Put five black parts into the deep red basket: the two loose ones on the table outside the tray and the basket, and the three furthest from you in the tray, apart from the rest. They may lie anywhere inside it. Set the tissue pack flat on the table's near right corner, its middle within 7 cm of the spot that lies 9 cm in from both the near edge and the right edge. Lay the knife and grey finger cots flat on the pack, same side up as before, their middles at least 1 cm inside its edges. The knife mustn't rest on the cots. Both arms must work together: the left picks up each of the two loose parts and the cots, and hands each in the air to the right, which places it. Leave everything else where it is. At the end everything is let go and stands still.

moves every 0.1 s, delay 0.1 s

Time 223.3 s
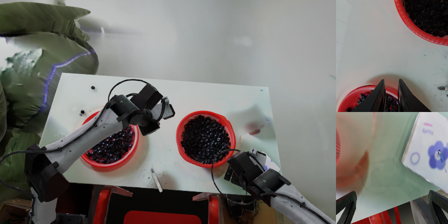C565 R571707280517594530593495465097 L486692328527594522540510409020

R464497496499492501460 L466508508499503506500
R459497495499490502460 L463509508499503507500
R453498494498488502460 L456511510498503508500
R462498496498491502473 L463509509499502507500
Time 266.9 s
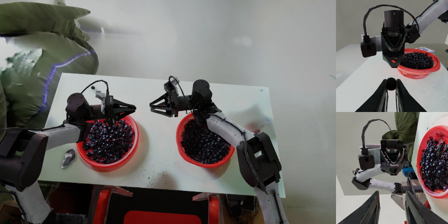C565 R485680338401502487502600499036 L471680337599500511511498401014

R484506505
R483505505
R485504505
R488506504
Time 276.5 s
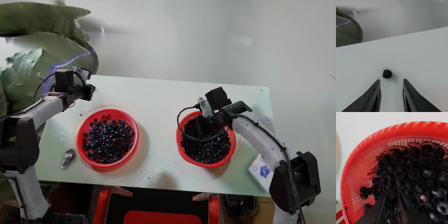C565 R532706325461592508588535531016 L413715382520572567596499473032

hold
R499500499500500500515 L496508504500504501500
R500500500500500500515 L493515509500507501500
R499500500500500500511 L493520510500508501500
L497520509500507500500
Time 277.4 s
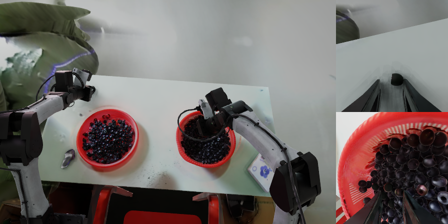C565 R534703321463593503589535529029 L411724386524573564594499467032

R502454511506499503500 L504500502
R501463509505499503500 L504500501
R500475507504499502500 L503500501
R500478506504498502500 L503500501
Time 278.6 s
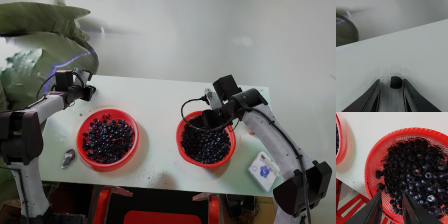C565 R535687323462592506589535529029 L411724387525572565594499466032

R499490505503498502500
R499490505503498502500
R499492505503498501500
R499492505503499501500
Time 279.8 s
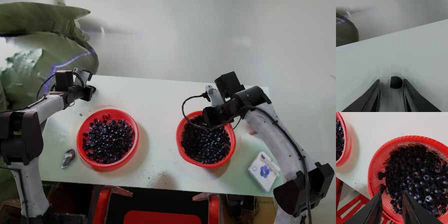C565 R535684324461592508588535531029 L411724387525572565594499465019

L500500500500500500490
hold
hold
hold
L500500500500500500504
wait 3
L502485498
L503471497501502499500
R495501501498500504507 L512462489504507496500
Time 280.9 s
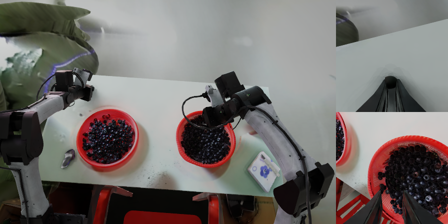C565 R535684324461592508588535531030 L411724386525573563594498465014

R489501503497500507507 L521453483508512493500
R488501503496500508500 L522454482509512493500
R481502507495500512500 L526457478510514491500
R474504510492501516500 L530463472510517490500
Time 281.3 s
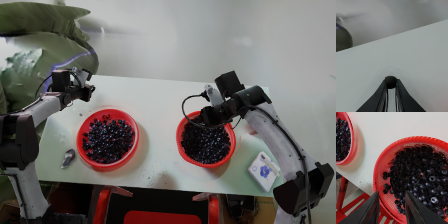C565 R532682324454589506585542532036 L416715382536567565590495456014

R477506509492501515500 L527471473508515491500
R476505508491501516500 L529469472508516491500
R473503508491501519500 L532467470510518490500
R477502508492501516500 L528469474508515491500
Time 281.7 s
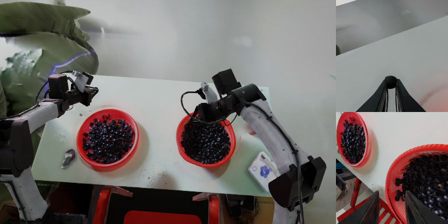C565 R524682327440580502577557529036 L423710375551558563582490443014

R476503506490501517500 L531467472509517490500
R473502508489501518500 L533467469510518490500
R477502507490501516500 L529471471508516491500
R476503506489501517500 L530469469508517491500
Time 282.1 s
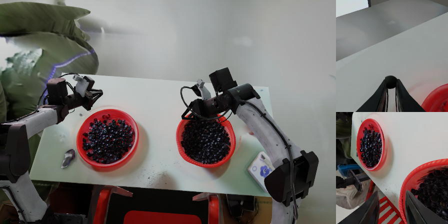C565 R516682330426567498565572525036 L432704367567546558569487429014

R473502506489501518500 L532468467509518490500
R478505503489500515500 L527471470508515491500
R477510499485499515500 L529470468508517490500
R474512500485499517500 L530470465508518490500
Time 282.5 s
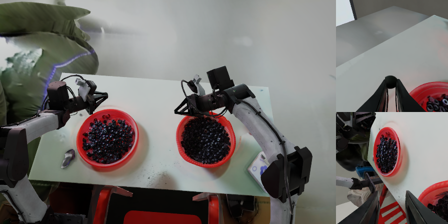C565 R509679334416554498552582524036 L439699362578536552559488420014

R479514498485499513500 L526473468506515491500
R478518494481498513500 L528472466506516490500
R473518495482498515500 L529470465507517489500
R476519492482498512500 L525475468504515491500
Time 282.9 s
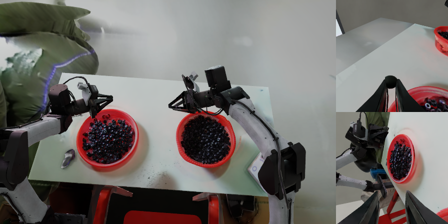C565 R501676339406534497532592522036 L448693353589522540542492410014

R475522489478497511500 L526475465504516490500
R473520493479497513500 L527472464506517489500
R478522492479497509500 L523476467502515491500
R477528489475496506500 L526482469499514492500
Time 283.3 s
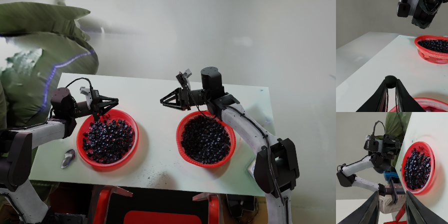C565 R494675340402518494516597520036 L455687347595511528529498404014

R475527491478497507500 L526483472500513493500
R474526492479497506500 L527485474499512493500
R477529492477497503500 L523493477496510495500
R485529494480498499500 L513501484493506497500
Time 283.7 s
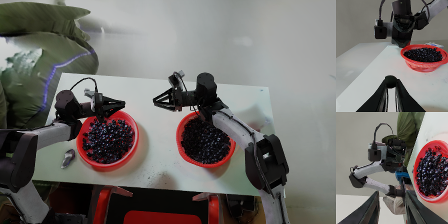C565 R487675340401504490503599513036 L463679340599501517516505401014

R486524495484499498500 L511507489492504499500
R486516496490500499500 L511507493493502499500
R484513496494500500500 L513506494495502499500
R483513497495500500500 L512504496495501500500
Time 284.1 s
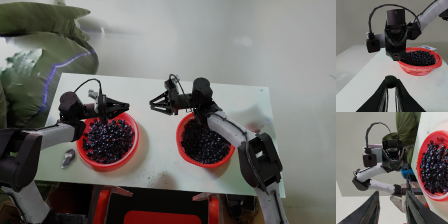C565 R484678339401503488502600502036 L466680338599500512512502401014

R484512499496500500500 L510502498496500500500
R485511500497501500500 L510500500497499500500
R486510501 L510499502
R486510501 L509498503
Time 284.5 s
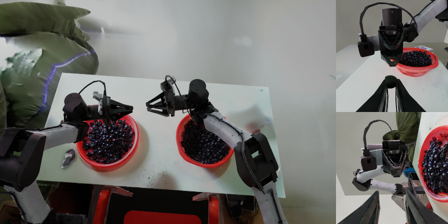C565 R482678338401502487502600500036 L469681336600501509509500400014

R489511502 L506498504498498499500
R491512502 L503499504498497499500
R493512502498502500500 L502499504498497499500
R493512502498502500500 L502499504497497500500
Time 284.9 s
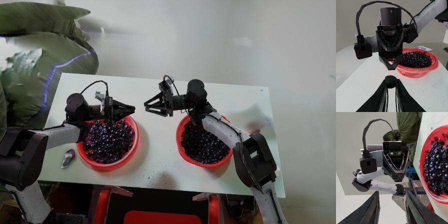C565 R480678338401501487501600500036 L470681336600500509509500400014

R493512502498502500500 L501499503497498500500
R494511501498502499500 L501499503498498500500
R496506501 L501498503
L501498502
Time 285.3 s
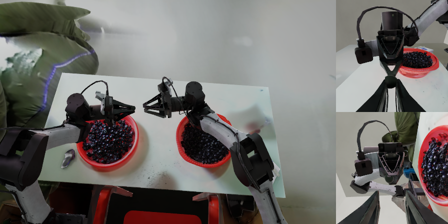C565 R479681338401502488502600498036 L471681337599500511511499401014

L501498502
L500498501
L500498500
hold
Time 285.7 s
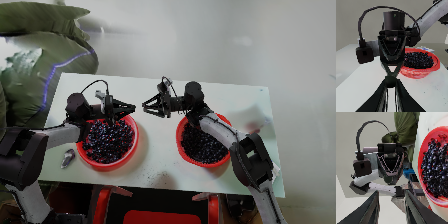C565 R479681338401502489502600498036 L471681337599500511511498401014

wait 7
R493500499
R487500498
R484501497
R483503496
R486504498
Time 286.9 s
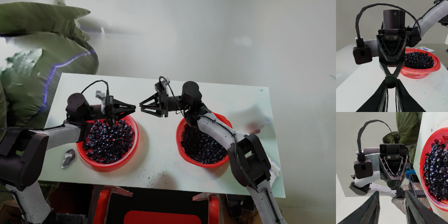C565 R474680338401501488501600499036 L471681337599500511511498401014

R489504500
R490503500
R492503500
R492503499
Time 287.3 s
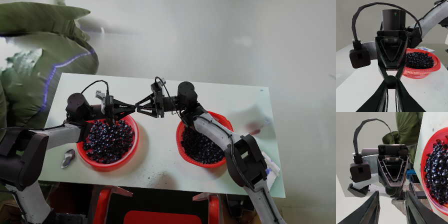C565 R472680338401501488501600499036 L471681337599500511511498401014

R491503498
R492504499
R494504499
R497503499
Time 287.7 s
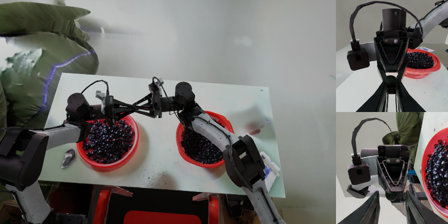C565 R470680337401501488501600500036 L471681337599500511511498401014

R498503500
R498503500
R498503500499500500472
R499502499499500500472
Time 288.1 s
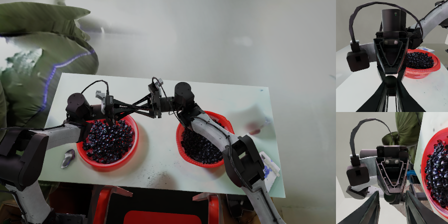C565 R469681338401501489501600499022 L471681337599500511511498401014

R499501499499500500487
R500500499500500500491
R499500499500500500492
R500500499500500500492
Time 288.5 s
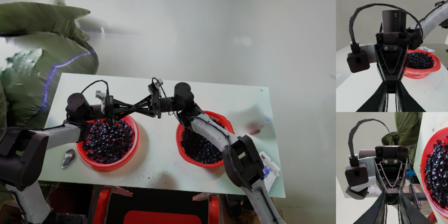C565 R469681338401501489502600499017 L471681337599500512512498401013

R499500499500500500492
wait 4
L500499500500500500531
L500499500500500500531
R500500497 L500499501500499500517
R499500493499496500490 L498500505500496500500
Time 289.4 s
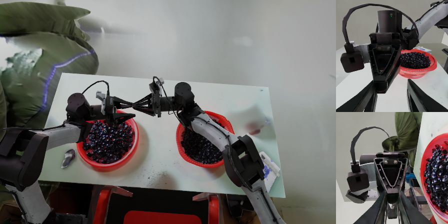C565 R469681340400501493502600499017 L471680336600500508508498400043

R500500493499496500490 L498500505500496500500
R500500493499496500490 L498500505500497500500
R500500493500496500490 L499500505500497500500
R500501493500496500490 L499500504
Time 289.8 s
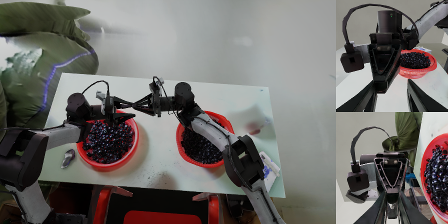C565 R469681340400501493501600499017 L471680336600500508508498400043

R513501494500496499490 L486501501499496501500
R527502496500496497490 L472502498499496501500
R538505493502497491490 L460506491496492504500
R546500496507500487495 L453508487495489507500
R544480508515504493495 L469510479497495507500
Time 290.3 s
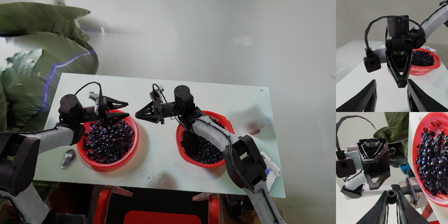C565 R476692331403515482517598486014 L459681335597507523524491403043

R544467513525504494495 L475513475498495508500
R544473509525504490490 L472519472495493510500
R535479511524504493490 L479515476497496507500
R535484513526504492504 L478511478499495507500
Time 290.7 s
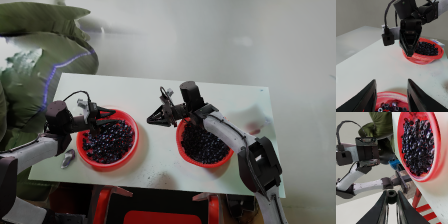C565 R485689327406527480528596496014 L451685330592520534537489408043

R541492511523505486500 L475517475494493508500
R535491515522506489490 L480516478494496506500
R537487518526505488490 L479512479496495507500
R542489513524505484504 L476517475493493508500
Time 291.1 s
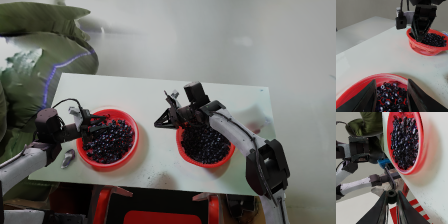C565 R492691324410539481540592502014 L443688325585530542548486413043

R537490515521505487500 L482514478494495505500
R539491516522505486490 L481513480495494506500
R546497510520505481490 L477518476491493507500
R541498510517505483504 L482516478493495505500
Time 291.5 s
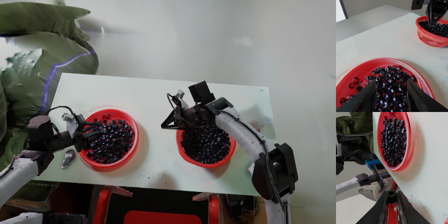C565 R499691321417554484552584511014 L434692319575544550561485422043

R543497511518504482500 L481513480495494505500
R548500509518504480490 L478518476491492506500
R543499510516504483490 L484516479492495504500
R546499510517504482504 L483515481493494505500
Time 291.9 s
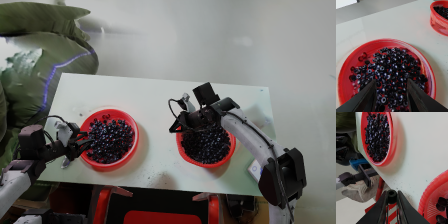C565 R507692319426567489564574520014 L426695314563554556572488431043

R550501506517504479500 L479518476490492505500
R545500507514504481490 L484516480492494503500
R547501508515504480490 L483515481493493504500
R551504506516503478504 L480519477490492505500
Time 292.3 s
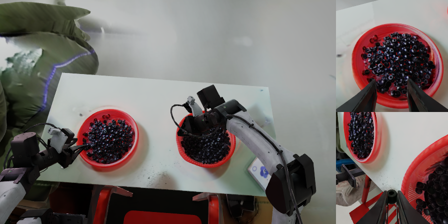C565 R515694317437578494574562526014 L418698309550563559581491441043

R546503505513504481500 L485517480491494503500
R543511507513503482490 L485515483492494503500
R542522506513503482490 L484517480490493503500
R540524505512503482504 L486517480491494503500
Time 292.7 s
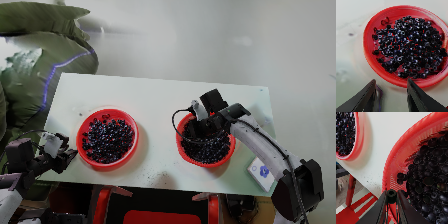C565 R523699315449586500582549530014 L409702303536573559588495453043

R533521507509503486500 L486517482492494503500
R525514511509503490490 L487518482492494502500
R520510511508503493490 L489518483492494501500
R519510508506503494504 L493516486493496500500
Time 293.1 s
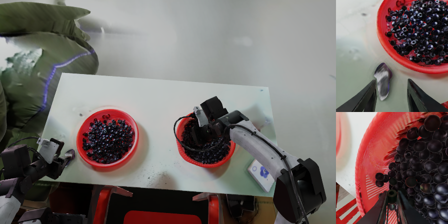C565 R526707315456590503586542531014 L402705298522578558593501464043

R519506507505503494500 L499517490494498498500
R518502507505503494490 L503519493494500497500
R517499508505503494490 L506519495495501495500
R517499508505503494504 L507517497496501495500
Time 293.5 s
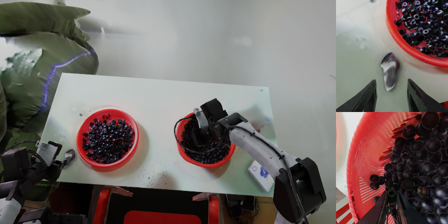C565 R527709314456590503586541531014 L398708297514581558595506468043

R517499508505503494500 L509517497496502494500
R517498508505502495490 L509518496495502493500
R515497507504502496490 L510518496495502493500
R511495506504501497504 L511515496496502493500
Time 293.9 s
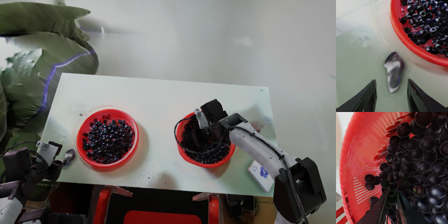C565 R529710314459591505587537531014 L397710297512581557595507469043

R508494506503502499500 L512512496496502492500
R506496504502501499490 L512510496497503492500
R503499502 L513509496497503492500
R501501500500500500504 L514509496497503492500
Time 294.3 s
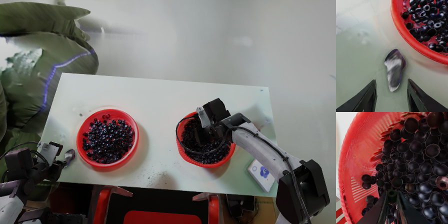C565 R531708316461592508588535532014 L397712297511582556595507470043

L514509496497503492500
R500501499499500500490 L512506497498503492500
L512503499499504493500
R499500500500500501504 L510500500500503494500
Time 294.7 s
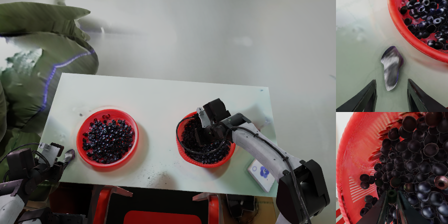C565 R531709316461592508588535531014 L398714296515583553595502469043

L507499501500502496500
R499500500500500501490 L503499500
hold
R499500500499500500504
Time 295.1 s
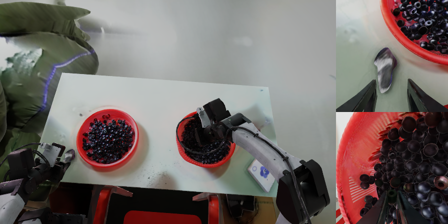C565 R531709316461592508588535531014 L400714296519583553595499468043

hold
R499500500499500500490
hold
R499499500500500500517 L494510502500501501500
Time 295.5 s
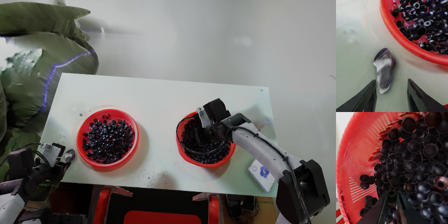C565 R531709316461592508588535531014 L400714296519583553595498468043

R499499500500500501517 L489520503500503501500
R499499500500500501512 L490527502
L497530499498504500500
R502487500 L501522500499503500500
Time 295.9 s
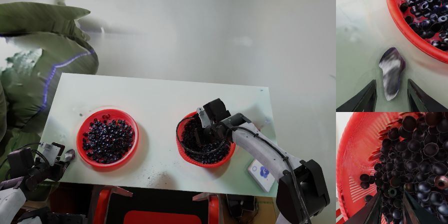C565 R531709316461592508588535531030 L398721298520583553594499467043

R505474500 L501515500
R505461502 L501509499
R501453508505500503500 L501505498
R499455508506499503500 L501503498
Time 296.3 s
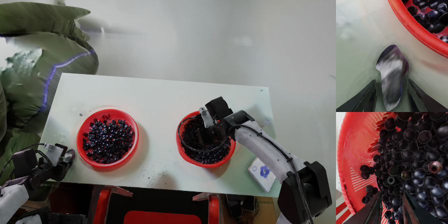C565 R534700314462592505589535529030 L398724299520583553594499466043

R499464506505499502500 L501503498
R500476504504499502500 L501503498
R500479504503499502500 L501503498
R500480504503499502500 L501503497
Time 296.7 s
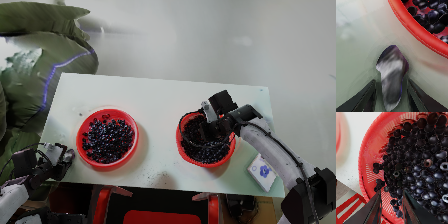C565 R534695314462592505589535529030 L398724299520582553594499466043

R499479505504499502500 L501503497
R498480504504499502500 L501503497
R499480504503499502500 L501503497
R499479504504500502500 L500503497
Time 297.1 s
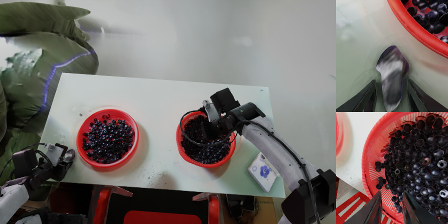C565 R534692314462592505589535529030 L398724299520582553594499466043

R499480504504500502500 L500502497
R499484503503499501500 L501502497
R499486504503499501500 L501502497
R498488504504499501500 L501502497
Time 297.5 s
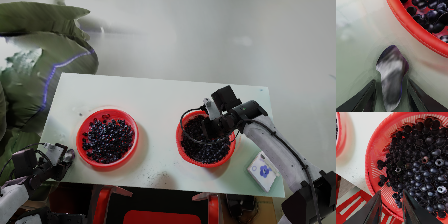C565 R534689314462592505589535530030 L398724299520582553594500465043

R499491504503500501500 L500502497
R499492503503500501500 L501502498
R499492503503500501500 L501502498
R499493503 L501502498
R499493503 L500502498
R499495502 L500502498
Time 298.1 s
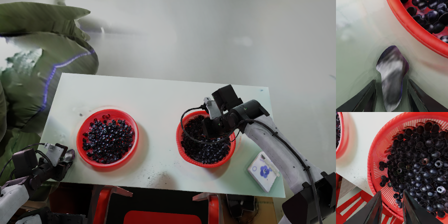C565 R534687315461592507588535530030 L398724299520582553594500465043

R500498501 L500502498
L501502498
L501502497
L501502498
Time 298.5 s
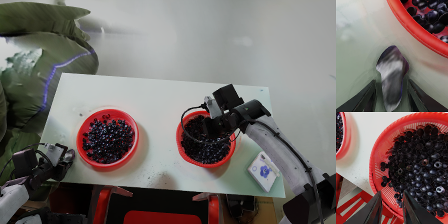C565 R534687315460591508588536531030 L398724299520582553594500465043

L500502498
L500502497
L500502496
L500502495
L500502495
L499502496
L499501497
L499501497
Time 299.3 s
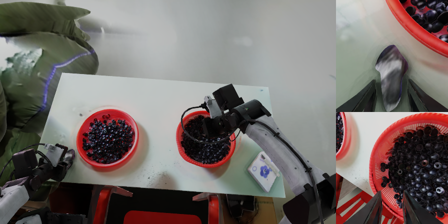C565 R534687315460591508588535531030 L398724298520582554594500465043

L499501497499499500475
L499501497500499500475
L499501498500499500487
L499501499499500500488
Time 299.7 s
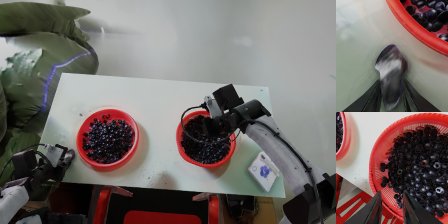C565 R534687315461592508588535531030 L398724298520582554594500465031

L499501499499500500488
L499501499499500500488
hold
hold
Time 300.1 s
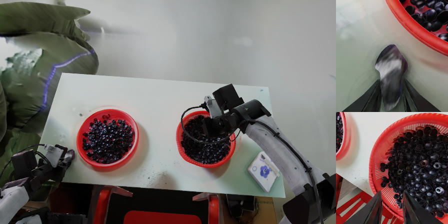C565 R534687315461592508588535531030 L398724298521582554594499465031

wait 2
L499485499
L499470498500501500490
L497472502503502501490
R497501500502497502526 L493462507508508503490
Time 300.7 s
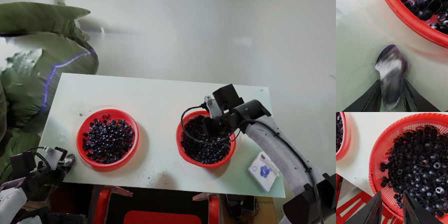C565 R534687315461592508588535531030 L399723291523586545594493465031

R493501500504494504526 L492452505510515503490
R493500498503494504512 L492449511514517504490
R488498496505490507500 L501449518517523504490
R482497496508486510500 L511453516515527503490
